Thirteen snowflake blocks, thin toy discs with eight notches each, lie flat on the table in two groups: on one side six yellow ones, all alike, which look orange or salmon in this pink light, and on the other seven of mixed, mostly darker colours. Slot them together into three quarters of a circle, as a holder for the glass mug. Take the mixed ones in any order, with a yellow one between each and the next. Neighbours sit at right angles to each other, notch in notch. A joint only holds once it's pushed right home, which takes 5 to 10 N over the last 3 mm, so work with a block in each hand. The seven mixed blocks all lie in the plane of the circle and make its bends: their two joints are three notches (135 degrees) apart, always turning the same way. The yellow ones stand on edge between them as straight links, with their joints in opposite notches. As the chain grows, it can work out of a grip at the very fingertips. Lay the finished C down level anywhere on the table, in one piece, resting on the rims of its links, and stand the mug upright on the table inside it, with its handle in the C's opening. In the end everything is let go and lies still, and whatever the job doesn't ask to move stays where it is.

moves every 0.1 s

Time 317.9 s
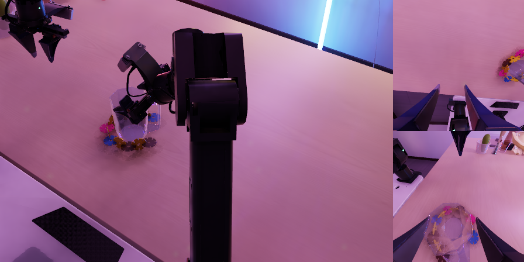C541 R459653451424553538545501589087 L406649482498600497588500453045

R519486488
R522483485
R527478483
R529475482
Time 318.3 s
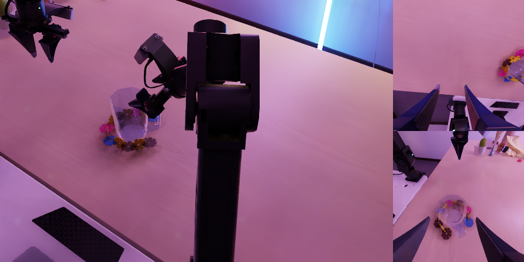C541 R469646446424553538545501589087 L406649482498600497588500453045

R528474482
R516484488
R504493494
R498500497
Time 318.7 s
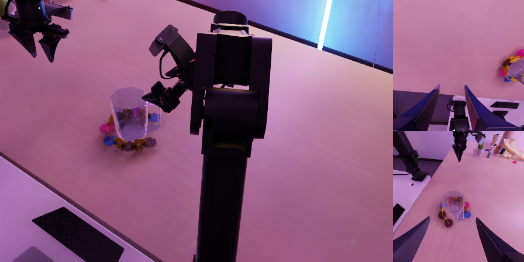C541 R475640443424554538545501589087 L406649482498600497588500453045

R498500499
R497500499
R497500499
R498501499
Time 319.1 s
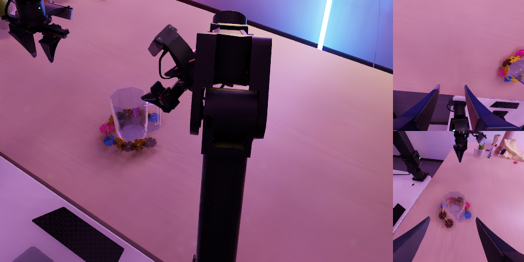C541 R474640443424553537544501590087 L406649482498600497588500453045

hold
hold
hold
hold
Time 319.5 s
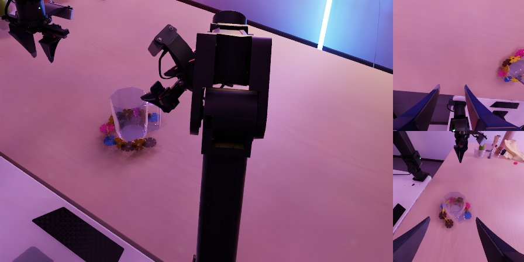C541 R474640443424553537544500590087 L406649482498600497588500453045

hold
hold
hold
hold
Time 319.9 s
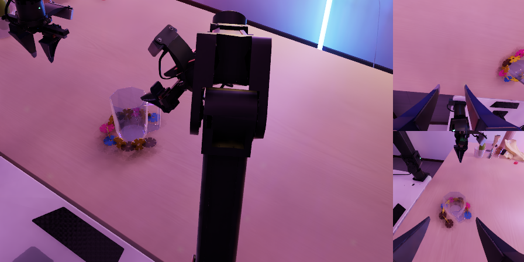C541 R474640443424553537544501590087 L406649482498600497588500453045

hold
hold
hold
hold
